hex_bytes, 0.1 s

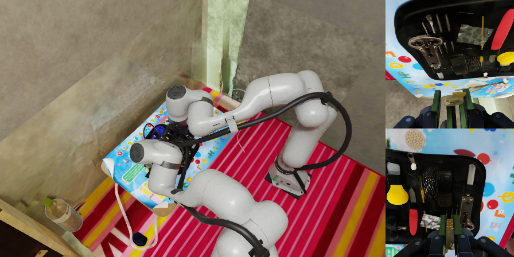R -58 1135 678, 1 100 0, 92 -1 -40, 13. L -74 1139 645, 36 79 50, -81 0 59, 33. Camera 1231, 0 84 55, 100 0 0

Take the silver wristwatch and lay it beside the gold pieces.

800800800800800800F608008008007F87FD800FED
